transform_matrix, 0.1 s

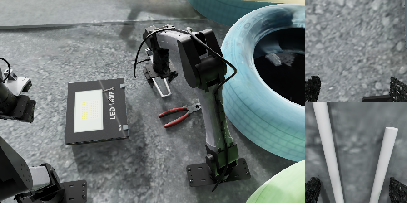R 394 -133 14, -2 -1 -100, 21 -98 0, 75. L 202 331 176, 12 7 -99, -22 -97 -9, 75. Camera -230 -11 850, 54 -8 -84, -14 -99 0
right matrix: 0.978 0.210 -0.016 0.394 0.210 -0.978 -0.008 -0.133 -0.017 0.005 -1.000 0.014; gripper: 0.075
left matrix: 0.969 -0.219 0.118 0.202 -0.228 -0.971 0.070 0.331 0.099 -0.095 -0.991 0.176; gripper: 0.075

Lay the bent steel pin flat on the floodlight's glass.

right matrix: 0.978 0.210 -0.016 0.394 0.210 -0.978 -0.008 -0.133 -0.017 0.004 -1.000 0.014
left matrix: 0.969 -0.220 0.117 0.202 -0.229 -0.971 0.070 0.331 0.098 -0.094 -0.991 0.176; gripper: 0.076
